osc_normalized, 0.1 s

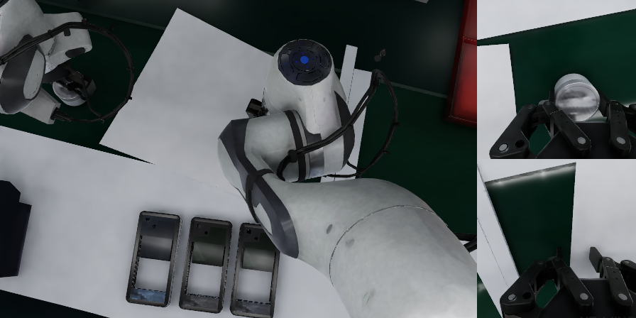R 598 -34 14, 0 0 -100, 18 98 0, 46. L 584 389 29, -2 3 -100, 19 98 2, 62. Camera 346 -15 898, 20 5 -98, 24 -97 0

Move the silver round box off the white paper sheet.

[0.000, 0.000, 0.000, 0.000, 0.000, 0.000, -0.02, 0.001, -0.001, -0.016, 0.004, -0.005, -0.003, 0.49]
